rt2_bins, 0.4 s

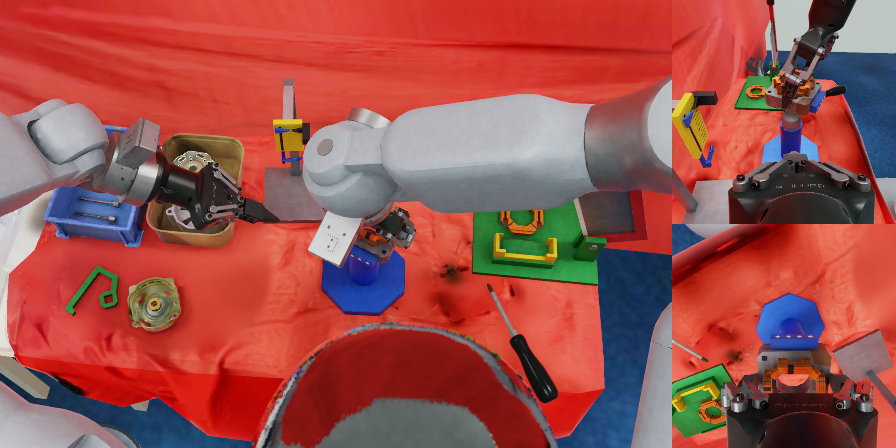R 444 28 187, 28 -7 -96, 36 93 4, 80. L 440 165 191, 7 -82 -57, -100 -9 0, 0. Camera -33 21 1107, 46 5 -89, 12 -99 0

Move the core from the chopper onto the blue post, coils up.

0 127 130 119 124 129 131 159 128 128 128 128 128 128 255
